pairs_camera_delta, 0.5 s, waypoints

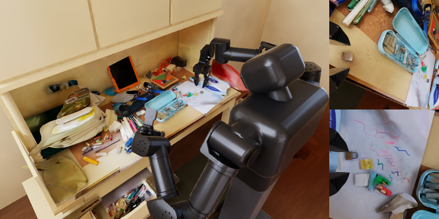R 225 -155 1492, -4 76 65, -87 -35 35, 35. L -35 118 1202, 26 0 97, 94 22 -25, 39. Camera 930, 0 -75 -66

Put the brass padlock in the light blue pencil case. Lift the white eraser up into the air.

R: position x=+12 y=+12 z=+9 rotation rx=+0.3 ry=-0.3 rz=-1.8 grip=-1 | L: position x=+0 y=+0 z=+0 rotation rx=-0.1 ry=+0.0 rz=-0.1 grip=-1
